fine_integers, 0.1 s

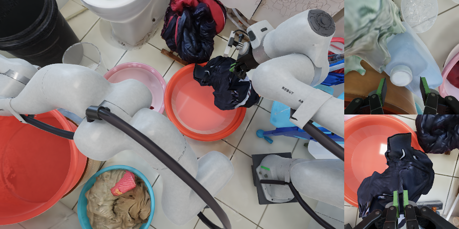R 425 28 414, 19 19 -96, 93 -35 12, 10. L 359 821 243, -15 -9 -98, 51 -86 0, 62. Camera 102 307 1069, 22 -3 -98, -6 -100 2
42499,2791,41394,-25090,-17640,-4182,976,35918,82138,24310,29786,8120,-2650,6174

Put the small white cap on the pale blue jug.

42490,2777,41394,-25099,-17635,-4188,0,36205,82791,23902,28559,10242,-3670,6175
